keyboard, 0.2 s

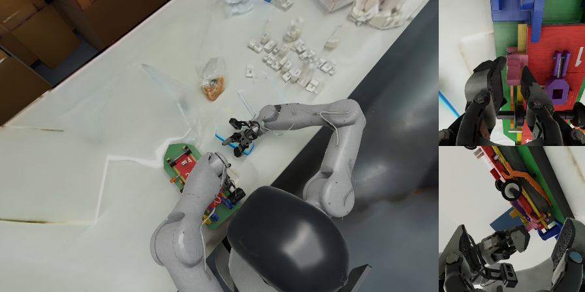R 45 1063 312, -78 39 -49, 56 79 -26, 99. L 9 1062 136, 14 98 -17, -77 0 -63, 15. Camera 1186, 0 95 30, 100 0 0

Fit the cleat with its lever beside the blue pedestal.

L> d4 r1 s4 i6 j5 x5
